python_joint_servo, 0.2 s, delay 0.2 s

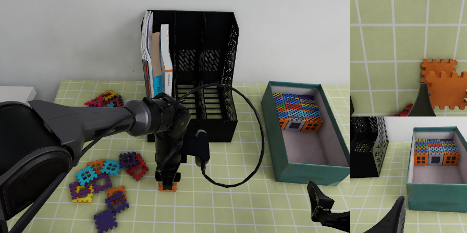R joints 1 -1 0 0 26 3, 169 -293 151, 93 2 -36, 1 -100 -5, 100. L joints -46 112 -72 -2 57 47, 249 44 51, -3 1 -100, -100 1 3, 46. Camera -55 34 629, 65 -1 -76, 1 -100 1
right.servo_j([0.023, -0.019, 0.007, 0.008, 0.455, 0.052])
right.gripper.move(0.100)
left.servo_j([-0.803, 1.947, -1.265, -0.041, 0.990, 0.822])
left.gripper.move(0.046)

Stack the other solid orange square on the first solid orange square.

left.servo_j([-0.804, 1.949, -1.257, -0.026, 0.976, 0.814])
left.gripper.move(0.035)
